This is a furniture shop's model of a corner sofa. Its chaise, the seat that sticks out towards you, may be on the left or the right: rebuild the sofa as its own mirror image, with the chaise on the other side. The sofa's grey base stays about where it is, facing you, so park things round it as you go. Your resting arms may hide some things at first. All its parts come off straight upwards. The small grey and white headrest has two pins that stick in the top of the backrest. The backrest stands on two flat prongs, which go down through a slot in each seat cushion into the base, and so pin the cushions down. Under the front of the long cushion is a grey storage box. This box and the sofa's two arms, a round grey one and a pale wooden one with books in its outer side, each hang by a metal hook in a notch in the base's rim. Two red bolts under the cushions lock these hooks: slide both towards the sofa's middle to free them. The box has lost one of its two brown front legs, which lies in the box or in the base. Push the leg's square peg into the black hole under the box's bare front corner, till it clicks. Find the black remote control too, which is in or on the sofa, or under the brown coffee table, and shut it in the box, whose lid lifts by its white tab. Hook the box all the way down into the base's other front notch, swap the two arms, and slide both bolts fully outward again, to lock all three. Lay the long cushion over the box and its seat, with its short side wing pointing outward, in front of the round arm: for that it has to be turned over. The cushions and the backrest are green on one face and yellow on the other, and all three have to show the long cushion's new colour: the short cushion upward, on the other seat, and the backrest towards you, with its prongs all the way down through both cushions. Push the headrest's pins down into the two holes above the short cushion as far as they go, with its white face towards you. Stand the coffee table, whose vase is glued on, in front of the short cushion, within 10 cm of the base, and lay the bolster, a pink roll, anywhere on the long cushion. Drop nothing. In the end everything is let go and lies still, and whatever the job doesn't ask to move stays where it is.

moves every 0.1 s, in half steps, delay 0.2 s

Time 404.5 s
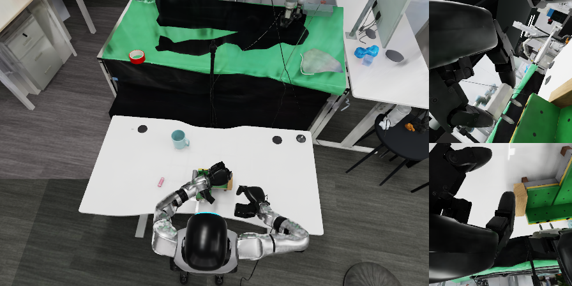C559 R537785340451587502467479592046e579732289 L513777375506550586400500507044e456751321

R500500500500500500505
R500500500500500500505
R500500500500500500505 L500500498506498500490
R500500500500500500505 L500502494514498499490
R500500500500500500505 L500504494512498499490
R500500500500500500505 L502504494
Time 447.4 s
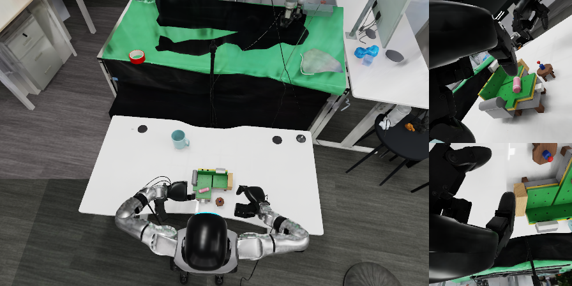C559 R537785340451587502467480592047e579732289 L470784347514587547404501527090e424732308

hold
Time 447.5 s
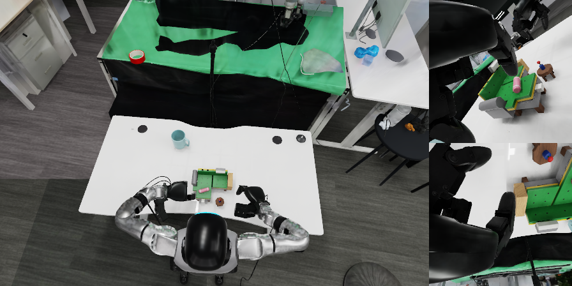C559 R537785340451587502467480592047e579732289 L470784347514587547404501527090e424732308

done
